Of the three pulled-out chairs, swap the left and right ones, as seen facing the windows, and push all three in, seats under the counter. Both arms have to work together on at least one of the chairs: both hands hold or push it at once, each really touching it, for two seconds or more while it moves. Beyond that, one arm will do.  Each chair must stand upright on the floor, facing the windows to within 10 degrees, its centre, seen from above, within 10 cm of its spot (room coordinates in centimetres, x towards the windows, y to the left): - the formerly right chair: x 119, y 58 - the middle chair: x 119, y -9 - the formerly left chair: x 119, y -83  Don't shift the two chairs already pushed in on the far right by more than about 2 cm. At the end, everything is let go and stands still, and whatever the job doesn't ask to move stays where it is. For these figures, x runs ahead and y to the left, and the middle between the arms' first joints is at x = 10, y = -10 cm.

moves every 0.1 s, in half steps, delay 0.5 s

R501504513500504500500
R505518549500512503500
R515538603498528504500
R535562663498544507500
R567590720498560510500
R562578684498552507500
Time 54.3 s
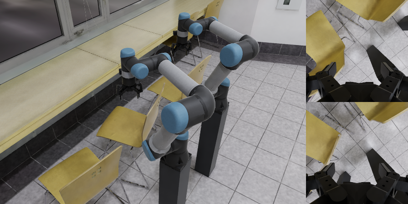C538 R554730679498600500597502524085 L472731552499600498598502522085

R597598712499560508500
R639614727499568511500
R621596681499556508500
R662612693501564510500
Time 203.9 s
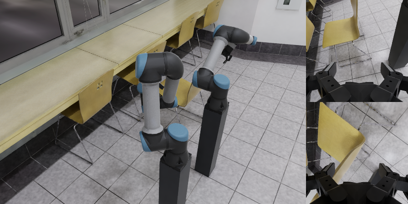C538 R661812806445581477584554490085 L517779625537568563570525432085

R495494497494504500500
R481470487478508496500
R465438475457514487500
R447402461436520479500
R435376450424522471500
R434368446424520468500
R445386452437516470500
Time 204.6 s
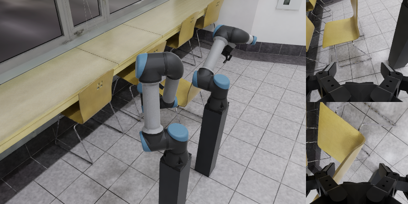C538 R661811806446581477584553489085 L517779625537568563570525432085

R461420465455510478500
R478452477473506487500
R488476486485504492500
R493492492492502497500
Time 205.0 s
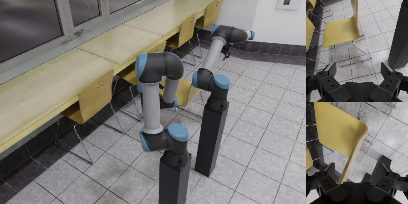C538 R656802802449578463586543472085 L517779625537568563570525432085

R497500497
hold
hold
hold
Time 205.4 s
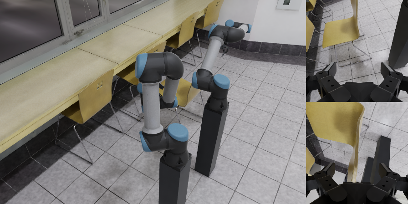C538 R650790798455573449588527460085 L517779625537568563570525432085

hold
hold
hold
hold
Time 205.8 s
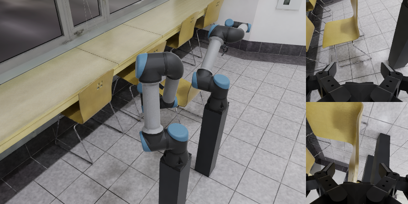C538 R650789797455572448588525459085 L517779625537568563570525432085

hold
hold
R496508495
R483530483
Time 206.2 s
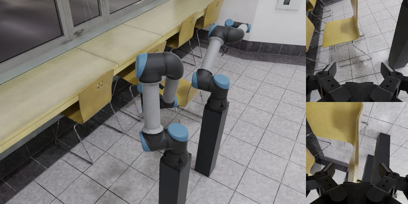C538 R650790797455572447588525459085 L517779625537568563570525432085

R465558466
R448578450
R442586439
R446576444
R460552458
R474530473
R486512483
R493502492
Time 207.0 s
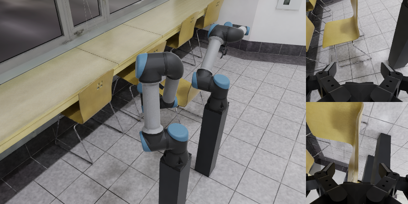C538 R647796794455572447588525459085 L517779625537568563570525432085

R497496497
R497494500
R498494501
R498496501
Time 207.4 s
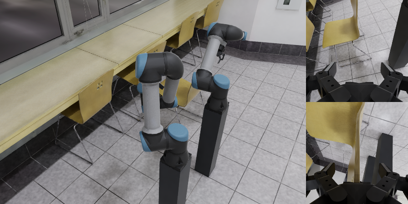C538 R642804788455572447588525459085 L517779625537568563570525432085

hold
hold
hold
hold
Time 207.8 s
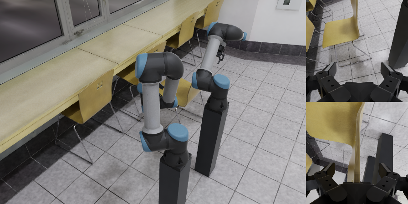C538 R641804787455572447588525459085 L517779625537568563570525432085

hold
R500500500500498500460
R500500500500498500460
R500500500500498500460
hold
R502502499500500500460
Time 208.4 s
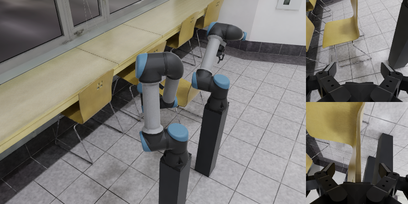C538 R641804788455572448588525459085 L517779625537568563570525432085

R502502499500500500460
R502502499500500500460
R500502500500500500460
R500502500500500500462
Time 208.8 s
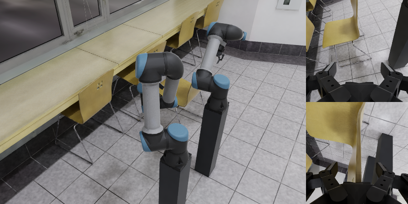C538 R641804788455572448588525459067 L517779625537568563570525432085

R500502500500500500475
R500502500500502500488
R500502500500502500488
R500502500500500500488
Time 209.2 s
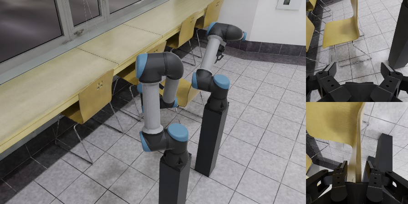C538 R641804788455572447588525460031 L517779625537568563570525432085

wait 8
R500490500
R500480500
R499480487500502500490
R502480475500504500490
R504480465500508500490
R506482458500510500490
R506484455500510500490
R506484452500510500490
R506486452501510502490
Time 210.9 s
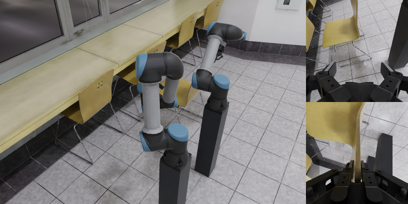C538 R641804787455572447588525459012 L517779625537568563570525432085

R504486459501508502490
R503486460503508500490
R501486459502508499490
R502486456502510499490
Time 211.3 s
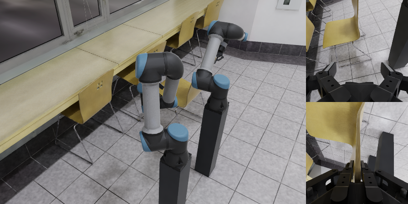C538 R641803782454572448587525457012 L517779625537568563570525432085

R500488455500510500490
R501488452500510500490
R501488452500510500490
R499488450500510500490
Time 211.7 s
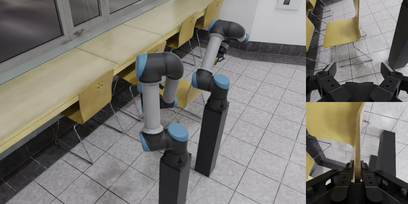C538 R642803777452572450585525454012 L517779625537568563570525432085

R499490459500510500490
R499490459500510500490
R497490457500510500490
R496490456501510502490
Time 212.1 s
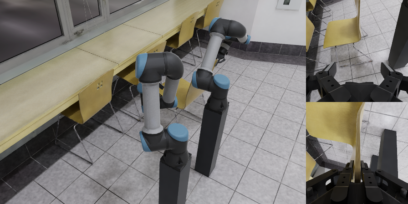C538 R642803772451572452584525451012 L517779625537568563570525432085

R496490453501510502490
R495490451501510502490
R496490450500510500490
R496490450500510500490
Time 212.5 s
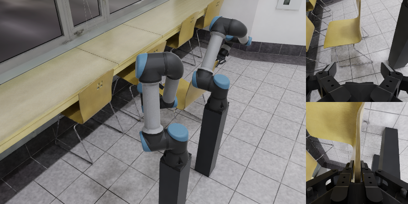C538 R643802766449572454582524448012 L517779625537568563570525432085

R496490459500508500490
R496490459500508500490
R495492457500508500490
R493492456500508500490
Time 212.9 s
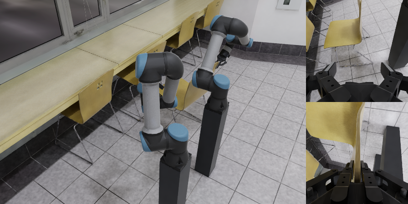C538 R643802761447572456580525445012 L517779625537568563570525432085

R493492453500510500490
R492492451500510500490
R492492451500510500490
R492492451500510500490
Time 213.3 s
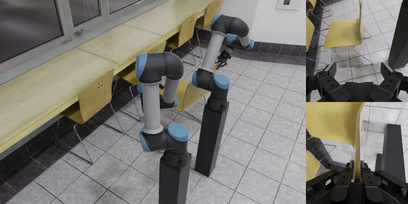C538 R642802755446573458578525442012 L517779625537568563570525432085

R493492458501508502490
R493492461501508502490
R491492463501508502490
R493492464500508500490
